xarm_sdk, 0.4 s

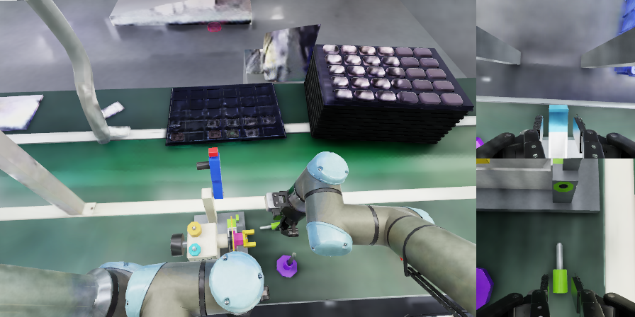R 340 -109 35, -1 21 -98, 100 5 0, 28. L 141 24 80, 0 0 -100, -4 100 0, 38. Camera 86 26 770, 56 -3 -83, -5 -100 0
right.set_servo_cartesian([340.1, -109.3, 35.3, 179.8, -12.2, 92.9])
right.set_gripper_position(274)
left.set_servo_cartesian([140.6, 24.3, 80.3, 180.0, 0.0, -177.6])
left.set_gripper_position(369)

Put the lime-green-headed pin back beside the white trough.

right.set_servo_cartesian([339.7, -105.7, 19.1, 179.9, -12.2, 93.0])
right.set_gripper_position(242)
left.set_servo_cartesian([140.7, 24.5, 80.3, 180.0, 0.0, -177.6])
